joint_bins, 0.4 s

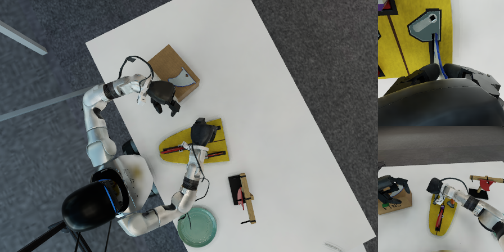R joints -54 -15 56 27 -67 -9 2, 382 62 79, 38 4 -93, 20 97 13, 2, tips -20 77 118, -20 95 119, -53 48 55. L joints -10 75 -4 -2 -27 -22 -36, 256 180 201, -27 -68 -68, 71 -62 34, 40, tips 27 56 122, 30 113 119, 58 47 55. Camera 298 64 1049, 2 4 -100, 92 -40 0

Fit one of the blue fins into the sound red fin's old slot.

122 131 130 145 127 120 119 0 128 128 128 128 128 128 128 128 128 128 128 128 128 128 128 128 123 128 128 128 128 128 128 128 128 128
